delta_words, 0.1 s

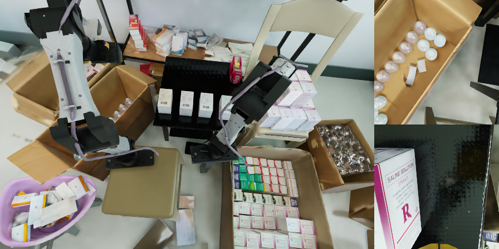R 299 695 429, -26 96 3, 96 27 -12, 0. L -273 475 457, -2 88 47, 100 -2 9, 94. Camera 790, 4 91 41, 100 -4 0

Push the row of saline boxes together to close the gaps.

R left 5 down 33 near 2 tipnear 2 ccw 2 tipleft 2 L right 0
